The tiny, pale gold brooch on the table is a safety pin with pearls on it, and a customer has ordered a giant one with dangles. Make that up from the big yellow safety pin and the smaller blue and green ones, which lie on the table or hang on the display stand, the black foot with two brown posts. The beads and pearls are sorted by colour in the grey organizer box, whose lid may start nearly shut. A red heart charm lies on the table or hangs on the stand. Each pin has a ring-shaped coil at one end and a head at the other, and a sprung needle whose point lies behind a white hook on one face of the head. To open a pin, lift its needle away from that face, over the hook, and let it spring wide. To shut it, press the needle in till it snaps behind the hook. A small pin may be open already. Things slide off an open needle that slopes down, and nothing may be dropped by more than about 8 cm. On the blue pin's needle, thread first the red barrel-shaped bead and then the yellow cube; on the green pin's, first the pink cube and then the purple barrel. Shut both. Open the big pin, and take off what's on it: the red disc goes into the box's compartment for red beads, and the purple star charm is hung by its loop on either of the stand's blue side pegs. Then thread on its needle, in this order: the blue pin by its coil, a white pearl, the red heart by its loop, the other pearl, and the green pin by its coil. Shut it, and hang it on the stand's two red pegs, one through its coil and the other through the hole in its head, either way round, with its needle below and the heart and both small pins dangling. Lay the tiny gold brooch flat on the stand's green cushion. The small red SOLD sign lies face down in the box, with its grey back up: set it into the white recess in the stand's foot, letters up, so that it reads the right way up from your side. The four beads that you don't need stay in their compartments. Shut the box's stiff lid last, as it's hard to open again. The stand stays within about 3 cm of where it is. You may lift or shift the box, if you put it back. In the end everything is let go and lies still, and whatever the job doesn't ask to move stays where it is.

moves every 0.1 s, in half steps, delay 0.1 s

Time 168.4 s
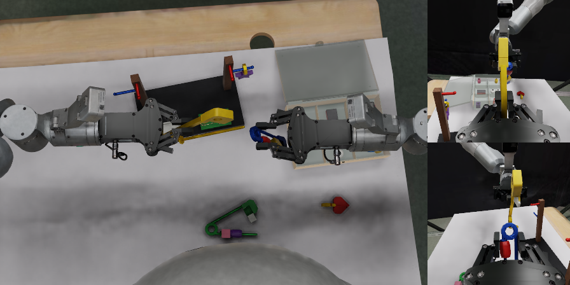C580 R517736295400501498498508600026e624685250 L492733298600499502502493400008e391684246

R494488520
R494488520
R494488516
R495490510
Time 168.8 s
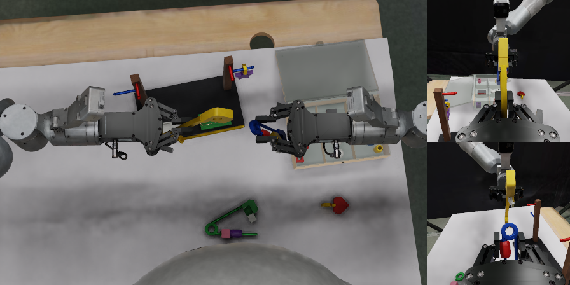C580 R517736297400501498498508600026e623686251 L492733298600499502502493400008e391684246

R495490506
R495488506
R495488506
R495488506
R495488506
R495488506
R496492502
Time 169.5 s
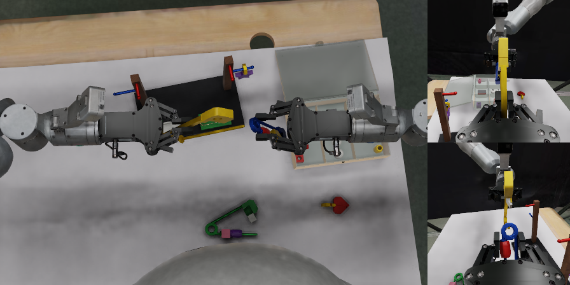C580 R517735298400501498498507600026e623686251 L492733298600499502502493400008e391684246

R498496502
hold
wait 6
R492506497507510495490
R486512497513518489490
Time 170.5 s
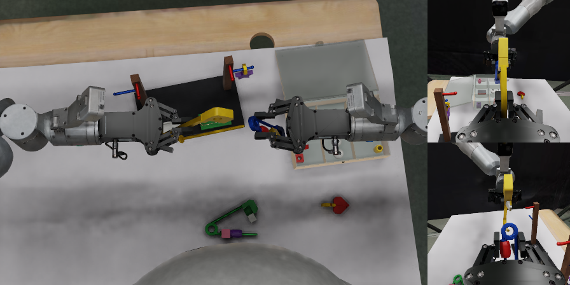C580 R516734299400501499499505600026e623686251 L492733298600499502502493400008e391684246

R485514488507510493490
R485514490
R480516494
R480520494
